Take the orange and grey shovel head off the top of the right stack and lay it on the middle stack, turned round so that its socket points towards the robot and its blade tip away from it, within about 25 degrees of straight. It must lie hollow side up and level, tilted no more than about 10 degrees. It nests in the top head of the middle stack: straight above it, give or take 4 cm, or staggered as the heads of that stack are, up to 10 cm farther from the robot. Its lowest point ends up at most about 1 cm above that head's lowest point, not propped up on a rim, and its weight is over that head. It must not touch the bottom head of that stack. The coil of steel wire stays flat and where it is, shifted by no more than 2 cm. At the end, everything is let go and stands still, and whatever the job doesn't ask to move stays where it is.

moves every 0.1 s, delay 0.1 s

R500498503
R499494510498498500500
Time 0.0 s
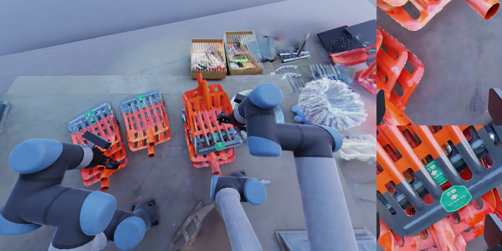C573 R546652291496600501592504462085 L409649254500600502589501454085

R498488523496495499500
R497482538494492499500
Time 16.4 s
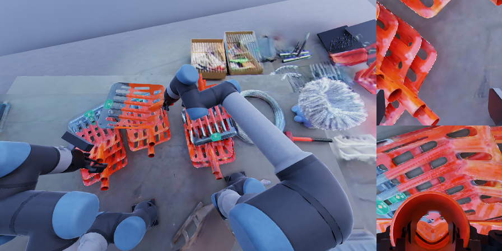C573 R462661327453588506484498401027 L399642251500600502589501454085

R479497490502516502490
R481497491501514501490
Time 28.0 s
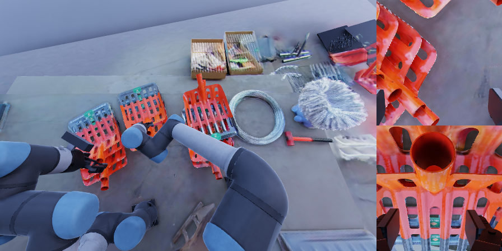C573 R429685305482587545407499464055 L399642251500600502589501454085

hold
hold
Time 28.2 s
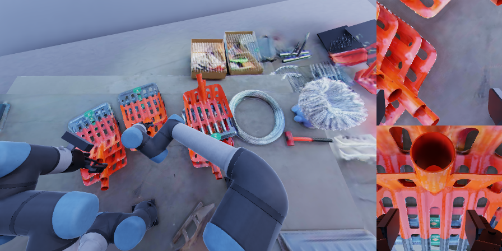C573 R429685305482587545407499464055 L399642251500600502589501454085

hold
hold
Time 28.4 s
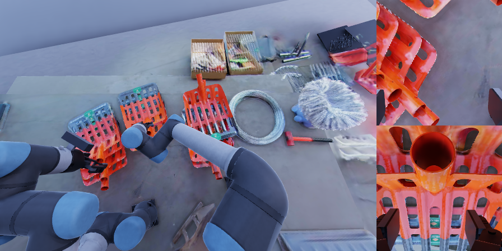C573 R429685305482587545407499464055 L399642251500600502589501454085

hold
hold
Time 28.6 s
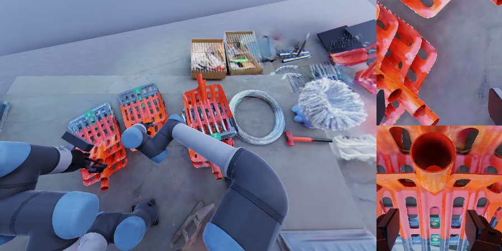C573 R429685305482587545407499464055 L399642251500600502589501454085

done
